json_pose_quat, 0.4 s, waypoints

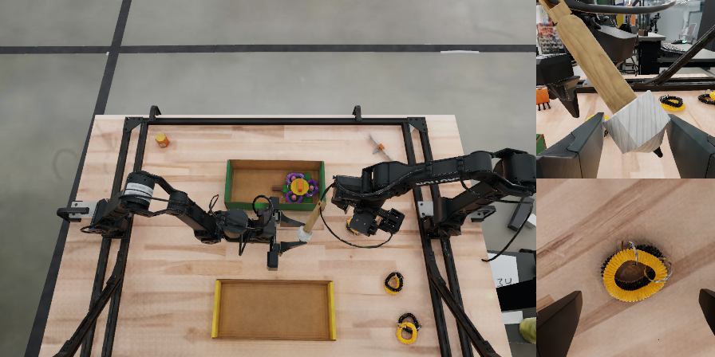R 17 -242 62, -7 3 -100, 50 86 -2, 80. L -45 -69 120, -3 -100 -3, -100 3 0, 41. Camera -301 6 1047, 41 1 -91, 0 -100 -1
{"right": {"position": [0.017, -0.242, 0.062], "rotation": [0.039, -0.261, -0.965, -0.002], "gripper": 0.080}, "left": {"position": [-0.045, -0.069, 0.120], "rotation": [0.498, 0.499, -0.515, 0.488], "gripper": 0.041}}

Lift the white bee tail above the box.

{"right": {"position": [0.020, -0.193, 0.151], "rotation": [0.160, -0.429, -0.889, 0.023]}, "left": {"gripper": 0.000}}
